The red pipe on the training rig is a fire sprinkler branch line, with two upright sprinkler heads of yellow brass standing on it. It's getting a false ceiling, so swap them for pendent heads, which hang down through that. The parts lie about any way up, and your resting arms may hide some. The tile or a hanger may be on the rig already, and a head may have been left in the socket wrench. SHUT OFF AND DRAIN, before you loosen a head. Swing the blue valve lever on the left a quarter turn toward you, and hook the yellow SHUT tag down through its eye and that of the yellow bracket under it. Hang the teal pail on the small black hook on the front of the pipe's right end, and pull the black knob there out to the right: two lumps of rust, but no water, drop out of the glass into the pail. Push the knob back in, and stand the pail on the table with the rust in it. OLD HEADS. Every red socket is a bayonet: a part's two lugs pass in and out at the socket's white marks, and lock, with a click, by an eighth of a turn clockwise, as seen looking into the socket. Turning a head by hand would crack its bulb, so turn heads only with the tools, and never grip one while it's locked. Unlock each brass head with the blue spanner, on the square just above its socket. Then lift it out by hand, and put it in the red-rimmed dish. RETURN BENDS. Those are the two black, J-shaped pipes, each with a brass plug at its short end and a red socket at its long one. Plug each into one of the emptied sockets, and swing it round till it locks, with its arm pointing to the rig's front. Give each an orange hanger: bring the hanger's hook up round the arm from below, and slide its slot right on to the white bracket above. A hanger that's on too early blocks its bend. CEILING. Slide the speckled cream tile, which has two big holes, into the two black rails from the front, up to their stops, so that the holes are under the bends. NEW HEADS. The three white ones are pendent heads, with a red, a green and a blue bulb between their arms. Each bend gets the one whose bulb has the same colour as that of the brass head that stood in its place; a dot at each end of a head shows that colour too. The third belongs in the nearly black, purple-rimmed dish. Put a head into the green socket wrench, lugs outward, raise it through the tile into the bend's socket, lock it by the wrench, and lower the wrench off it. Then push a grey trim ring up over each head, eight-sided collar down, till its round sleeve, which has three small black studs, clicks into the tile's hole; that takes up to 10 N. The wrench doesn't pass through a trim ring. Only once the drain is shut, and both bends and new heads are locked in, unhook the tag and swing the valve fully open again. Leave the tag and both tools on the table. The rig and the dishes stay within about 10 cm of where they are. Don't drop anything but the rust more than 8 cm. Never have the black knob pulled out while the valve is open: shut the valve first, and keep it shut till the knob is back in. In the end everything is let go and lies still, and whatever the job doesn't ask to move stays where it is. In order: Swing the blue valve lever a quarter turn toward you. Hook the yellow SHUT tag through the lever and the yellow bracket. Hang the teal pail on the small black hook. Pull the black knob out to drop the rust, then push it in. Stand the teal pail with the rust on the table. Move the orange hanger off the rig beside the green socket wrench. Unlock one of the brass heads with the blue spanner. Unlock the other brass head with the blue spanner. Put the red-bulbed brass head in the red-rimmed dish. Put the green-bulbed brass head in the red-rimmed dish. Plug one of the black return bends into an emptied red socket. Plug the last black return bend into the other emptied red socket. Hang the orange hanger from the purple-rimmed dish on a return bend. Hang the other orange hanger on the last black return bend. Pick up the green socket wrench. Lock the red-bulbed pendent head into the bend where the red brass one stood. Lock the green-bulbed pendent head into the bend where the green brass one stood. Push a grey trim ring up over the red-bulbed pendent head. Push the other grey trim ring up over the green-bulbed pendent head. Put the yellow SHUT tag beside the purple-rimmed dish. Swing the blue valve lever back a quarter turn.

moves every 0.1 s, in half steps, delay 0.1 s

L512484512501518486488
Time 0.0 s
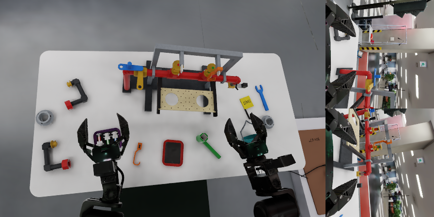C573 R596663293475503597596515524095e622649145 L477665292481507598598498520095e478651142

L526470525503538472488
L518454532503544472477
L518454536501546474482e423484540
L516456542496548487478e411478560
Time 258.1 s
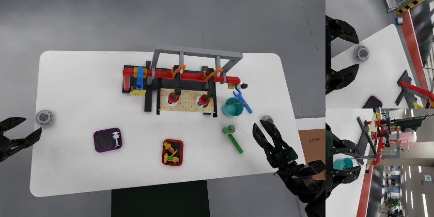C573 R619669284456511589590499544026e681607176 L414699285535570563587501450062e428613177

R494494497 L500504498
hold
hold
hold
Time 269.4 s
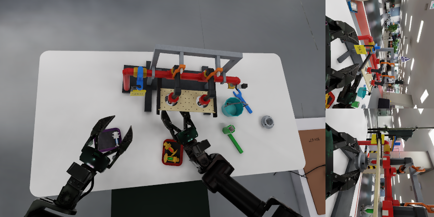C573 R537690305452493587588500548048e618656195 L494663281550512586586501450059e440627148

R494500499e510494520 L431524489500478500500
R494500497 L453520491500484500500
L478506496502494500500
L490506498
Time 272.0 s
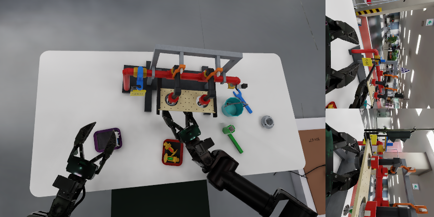C573 R537682306451492587587500549048e626653199 L481667279538510592593501462059e443627141

R498490498e513494509
R498488498e513494509
R494484499
R496484499
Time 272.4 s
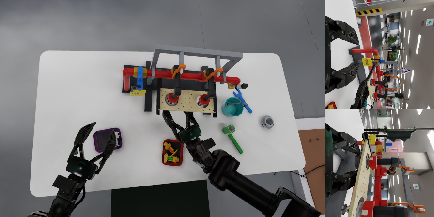C573 R537681305451493587587500549048e628653200 L481667279538510592593501462059e443627141

R498480500
R498476500
R496472501
R498482502
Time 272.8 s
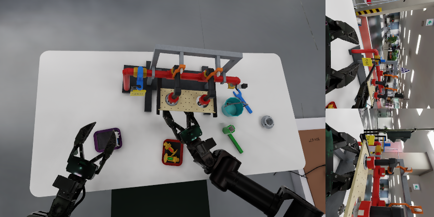C573 R537679305451493587587500550048e630652200 L481667279538510592593501462059e443627141

R500490502
R500490502
R500490502
R500490502
R500490502
R500492502
R500492502
R502494502
R500500502
R499506504
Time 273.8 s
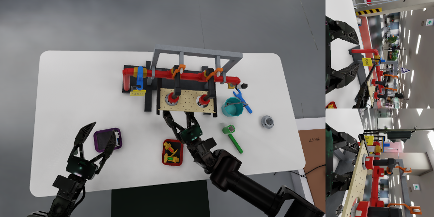C573 R537678305450493587587500550048e630652200 L481667279538510592593501462059e443627141

R499506504
R500506502498500498518
R500506502498500498518
R500506500498500498515
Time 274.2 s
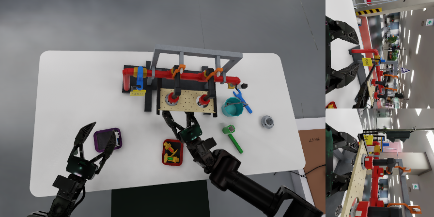C573 R536677305451492587587500550054e630652200 L481667279538510592593501462059e443627141

R500512498498500498506
R500512498
R500512498
R498510498
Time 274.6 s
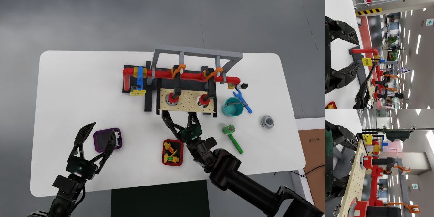C573 R537677306451492587587500549064e630652200 L481667279538510592593501462059e443627141

R498508498
R498510498
R498514498
R498510498
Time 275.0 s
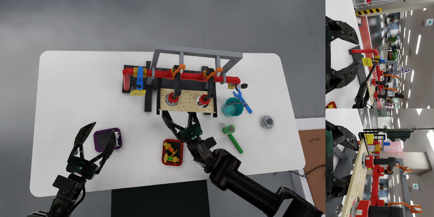C573 R537679306451493587587500549064e629652200 L481667279538510592593501462059e443627141

R496504497
R496500497
R496500497
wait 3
R510504478
R522508457
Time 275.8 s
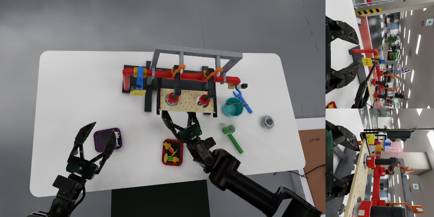C573 R537679305451492587587500549064e630652199 L481667279538510592593501462059e443627141

R535518444
R541518437496498499500
R554516431493498497500
R567514427491500494500
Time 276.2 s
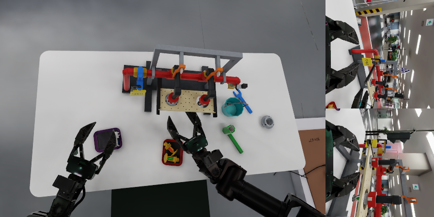C573 R544681294450494586586500550064e638651193 L481667279538510592593501462059e443627141

R585516431483500491500
R598520433478500488500
R611516450476500485500e604422459
R617514463472500485500e597408470
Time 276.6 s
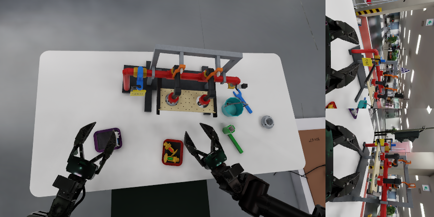C573 R562685280450508586586500550064e658640185 L481667279538510592593501462059e443627141

R626510481473500483500
R628512492473498483500
R628512500473498481500
R628512502473498481500
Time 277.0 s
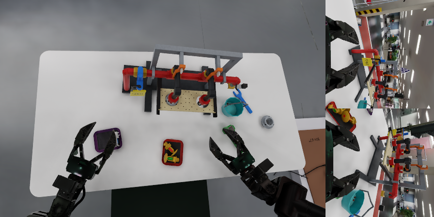C573 R588689276452533581586501551064e675619183 L481667279538510592593501462059e443627141

R628512502473498481500
R630514503474498479500
R630512503473498481500
R631510505473500481500
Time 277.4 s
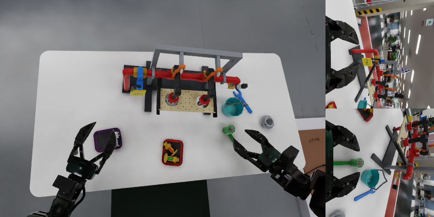C573 R613693275456556571585501552064e683595187 L481667279538510592593501462059e443627141

R634510514474500479500
R633510517474498479500
R629506537477500481500
R625506550477502481500
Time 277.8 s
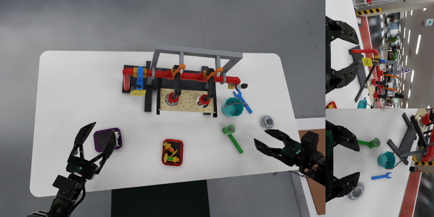C573 R640697276464575555585501553064e684582190 L481667279538510592593501462059e443627141

R604502561483502484500
R583496567488502489500
R557494554493502493500
R540490544497502495500
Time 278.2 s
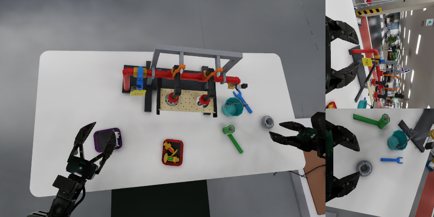C573 R659700284472586543585501553064e684588191 L481667279538510592593501462059e443627141

R520494524
R507492516
R501494506
R501496504
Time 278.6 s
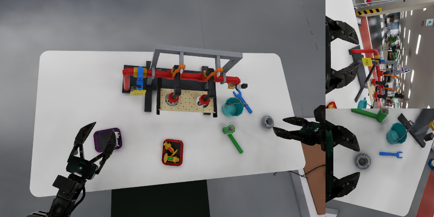C573 R663699288474587542585500553064e683593192 L481667279538510592593501462059e443627141

R501496504
R501496504
R501498504
hold
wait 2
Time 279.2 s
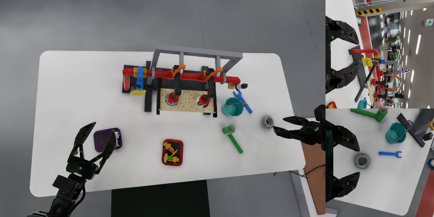C573 R663699288474587542585500553064e683594192 L481667279538510592593501462059e443627141

hold
R497514504500484500500
R493526507502468500500
R489534512502468502500
R490540510500472502500
R489534512502486502500
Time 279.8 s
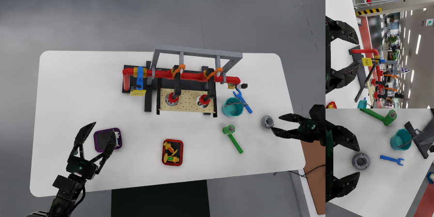C573 R662704290465587536571500570064e681601194 L481667279538510592593501462059e443627141

R490526510
R493516505
R493510503
R498506500500500500461
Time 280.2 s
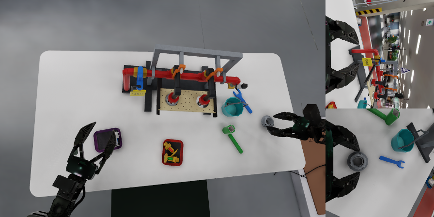C573 R660708292463586536569500572064e679607196 L481667279538510592593501462059e443627141

R498504498498500500461
R500504498498500500470
R498504498500500500478
R499504496500500500478
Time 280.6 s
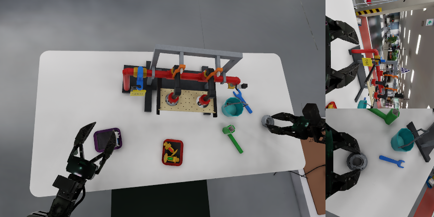C573 R660709292463586535569500572048e679608196 L481667279538510592593501462059e443627141

R499504496500500500478
R499486496
R499470496
R502460500
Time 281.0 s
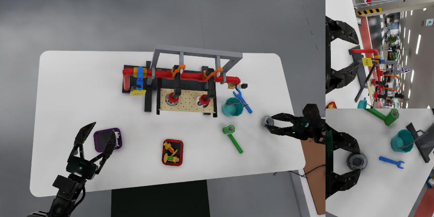C573 R659707291463586535569500572048e679606196 L481667279538510592593501462059e443627141

R501458504
R501474504
R501488504
R499496504
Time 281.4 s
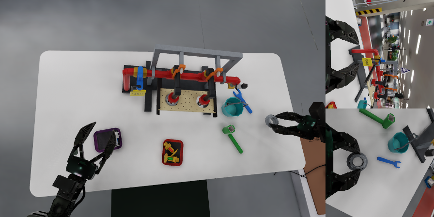C573 R660702291463586535569500572048e681602195 L481667279538510592593501462059e443627141

R501496504
R501496504
R501496504
R500496502
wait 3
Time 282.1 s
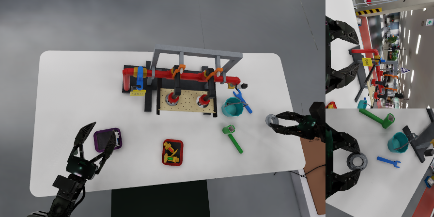C573 R660701292463586535569500572048e681601195 L481667279538510592593501462059e443628142

hold
R464486485 L542498494500510498500
R427470468498502502490 L584496488503520496500
R403462455 L611490483503528496500
R397460452498500500490 L618486482505530497500
R392458449498502502490 L621486483505530497500
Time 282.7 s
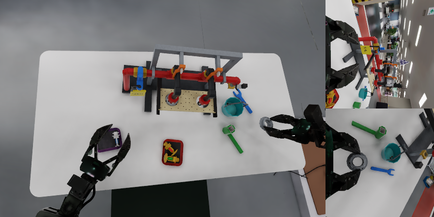C573 R645695286464586536571501570048e683593193 L498667276551509586586500449059e444630144

R390456448 L623488483503530494500
R391456451498500502490 L626486481505530495500
R391456453 L626484481505530495500
R389452464500500502490 L623484483503530494505
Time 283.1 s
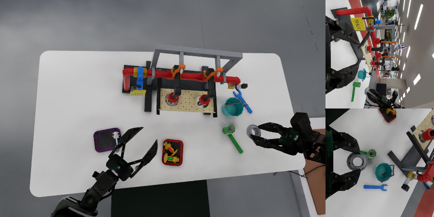C573 R623687275464586535573503568048e684588193 L522665272568506573573500432059e446635150

R385450474 L621484483505530495505
R380446491501500504490 L605484486505526495505
R378444501503502505490 L586490488503520496500
R375442513503502505490e437616573 L560492493502514498500
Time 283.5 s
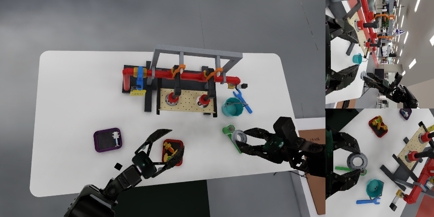C573 R601678270465587535575504566048e680600198 L545663268581502558558500419064e451642157

R375444515e426596588 L544494494502510498500
R377448515501500506490 L521498498
R382450512499502504490 L506500499
R394458510
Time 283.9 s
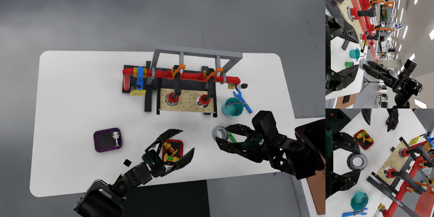C573 R577667272464586536576505564048e666617214 L552662267585500553553500415065e453645160

R407466509500500502490
R436476504
R457484500
R479494502
